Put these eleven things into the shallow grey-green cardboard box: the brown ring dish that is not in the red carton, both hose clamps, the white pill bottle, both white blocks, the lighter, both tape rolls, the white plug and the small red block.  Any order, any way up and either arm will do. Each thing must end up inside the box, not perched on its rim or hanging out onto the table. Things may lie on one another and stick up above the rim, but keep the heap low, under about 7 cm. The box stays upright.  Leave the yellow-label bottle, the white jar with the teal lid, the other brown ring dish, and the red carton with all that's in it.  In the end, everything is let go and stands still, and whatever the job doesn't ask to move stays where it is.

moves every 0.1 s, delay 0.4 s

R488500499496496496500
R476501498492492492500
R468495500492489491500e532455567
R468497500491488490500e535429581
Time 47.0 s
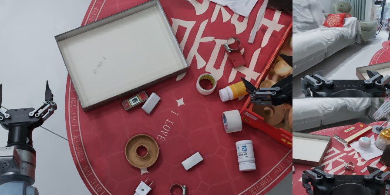C575 R557736339459557571585497552104e632691207 L424743332492529595600500508104e448734173

R473504499491488488500
R477509499491489488500
R481514501491489489462e495454564
R487519502492488490462e490459559
R495516503492492489472e488458552
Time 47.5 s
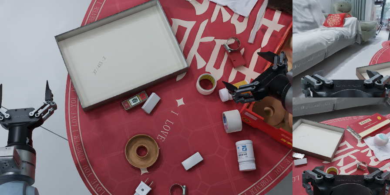C575 R544737337458573554576495565104e641675233 L424743332492529595600500508104e448734173

R499523504489490486491e480444564
R503530505487487482500e468427578
R509536506486485479500e460424583
R519538509486485476500e454418584
R531535515488486475500e452416577
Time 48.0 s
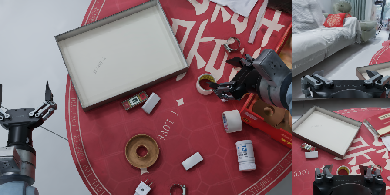C575 R532743335458582539564496576067e638661258 L424743332492529595600500508104e448734173

R542531520491488475500e454419565
R548524525495492477500e458427550
R543515525497495482500e466444534
R525507518499498490500e477468519
R507506506499498496500
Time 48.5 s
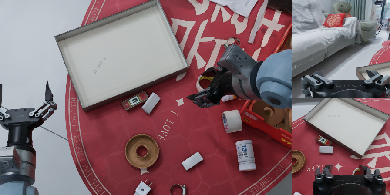C575 R523755330462591517549504587067e628651278 L424743332492529595600500508104e448734173

R502507501498497497500
R501507502498498498500e482486513
R501507502498499498500e480483513
R503502503
R501500502
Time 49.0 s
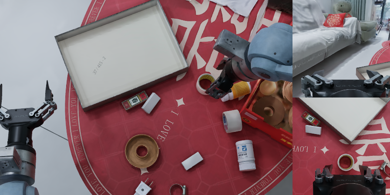C575 R534760336478597512544499590067e616634290 L424743332492529595600500508104e448734173

hold
hold
R498507502
R497512503
R498514502
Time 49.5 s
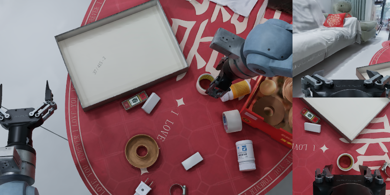C575 R534762336480597510542500591067e610630294 L424743332492529595600500508104e448734173

R498510503e481490511
R498508502e478485512
R501506504
R501507503
R499508502
R499507501e484493508
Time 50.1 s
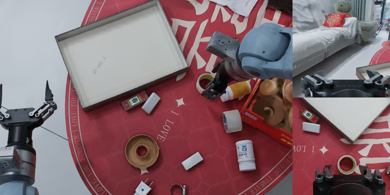C575 R532767336479597509543501590067e606630298 L424743332492529595600500508104e448734173

R499503501501499500460e483489507
R502499502501499499460
R501499501500500500460
R499499500500500500460
R500499500500500500460
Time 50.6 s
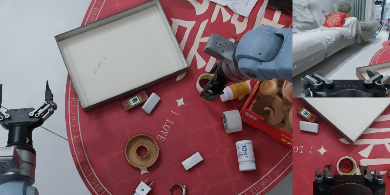C575 R532771337479597510542500591061e600628301 L424743332492529595600500508104e448734173

R500499500500500500460
hold
hold
R499484500
R499469500
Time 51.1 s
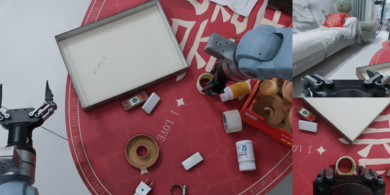C575 R532770337479597510542500591048e598625301 L424743332492529595600500508104e448734173

R484461511
R471464518501499501490e478474502
R465477524503498501490e465480510
R470491525503499500490
R472499522
R481500515
R480499516e471495508
